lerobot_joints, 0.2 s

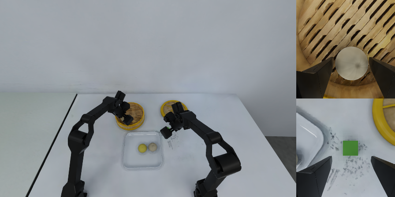R joints 14 97 65 -38 -8 -21, 357 -190 75, 30 22 -93, 60 -80 0, 65. L joints -19 131 108 -53 6 21, 465 124 45, 20 -18 -96, -66 -75 0, 59. Camera -83 -51 836, 68 0 -73, -1 -100 -1
{"right_j1.pos": 14.0, "right_j2.pos": 96.9, "right_j3.pos": 65.5, "right_j4.pos": -38.3, "right_j5.pos": -8.0, "right_j6.pos": -21.0, "right_grip.pos": 75, "left_j1.pos": -19.5, "left_j2.pos": 130.5, "left_j3.pos": 107.6, "left_j4.pos": -53.0, "left_j5.pos": 5.7, "left_j6.pos": 21.3, "left_grip.pos": 68}

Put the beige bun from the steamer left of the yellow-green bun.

{"right_j1.pos": 14.0, "right_j2.pos": 96.9, "right_j3.pos": 65.5, "right_j4.pos": -38.3, "right_j5.pos": -8.0, "right_j6.pos": -21.0, "right_grip.pos": 75, "left_j1.pos": -19.5, "left_j2.pos": 130.5, "left_j3.pos": 107.6, "left_j4.pos": -53.0, "left_j5.pos": 5.7, "left_j6.pos": 21.3, "left_grip.pos": 63}
